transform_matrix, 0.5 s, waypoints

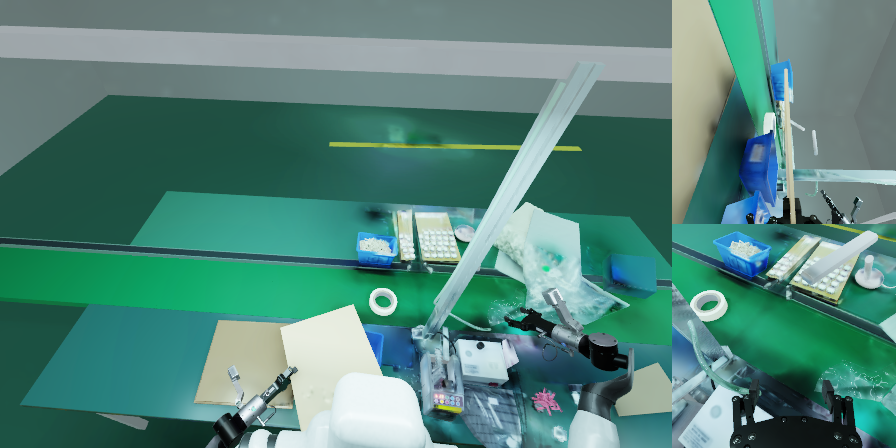R 459 -532 279, 68 40 -61, 50 -86 -1, 71. L 269 226 126, 76 -64 -10, 8 -5 99, 4. Camera -56 70 1248, 68 4 -73, 7 -100 1
right matrix: 0.530 0.503 0.682 0.459 0.301 -0.864 0.403 -0.532 0.792 -0.009 -0.610 0.279; gripper: 0.071
left matrix: 0.644 0.084 0.760 0.269 0.765 -0.054 -0.642 0.226 -0.013 0.995 -0.099 0.126; gripper: 0.004

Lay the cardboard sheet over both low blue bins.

left matrix: 0.883 0.044 0.468 0.317 0.470 -0.072 -0.880 0.170 -0.005 0.996 -0.084 0.126; gripper: 0.000
